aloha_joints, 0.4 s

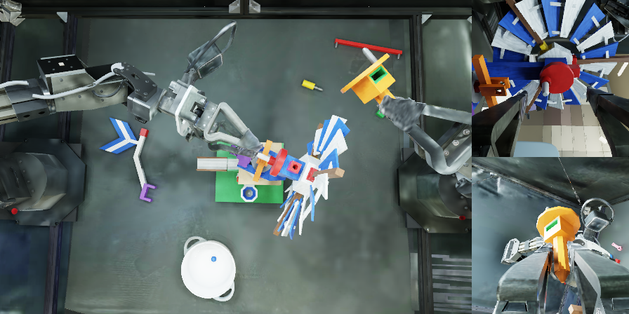R joints 18 -39 32 -80 57 144, 76 -141 430, 60 79 -7, 30 -31 -90, 13. L joints 28 3 29 68 -58 -144, 53 -19 271, -41 -91 -4, 1 -5 100, 59. Camera 2 -4 694, 9 2 -100, 1 -100 -2
[0.487, 0.058, 0.511, 1.192, -1.005, -2.507, 0.99, 0.308, -0.677, 0.560, -1.401, 0.989, 2.515, 0.21]

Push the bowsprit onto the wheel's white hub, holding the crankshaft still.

[0.487, 0.058, 0.511, 1.192, -1.005, -2.507, 1.00, 0.701, -0.933, 0.710, -1.384, 1.242, 2.311, 0.00]
